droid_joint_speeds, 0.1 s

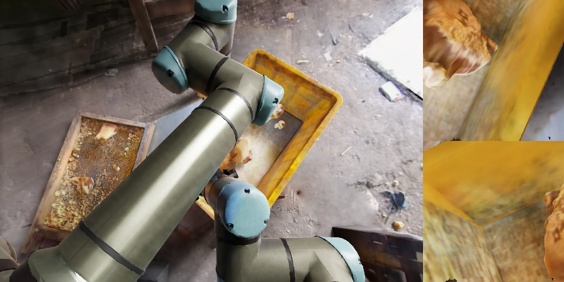R joints 95 -93 138 -149 -75 157, 391 10 362, 20 27 -94, 53 -84 -13, 60. L joints 60 -57 77 -105 -89 -20, 650 7 388, -7 7 -99, 17 98 6, 56. Camera 353 -44 967, 25 8 -96, 7 -100 -6

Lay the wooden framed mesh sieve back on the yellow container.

[0.48, 0.12, -0.18, 0.10, -0.09, -0.38, 0.32, 0.37, -0.24, 0.39, -0.19, 0.02, 0.37, 0.36]
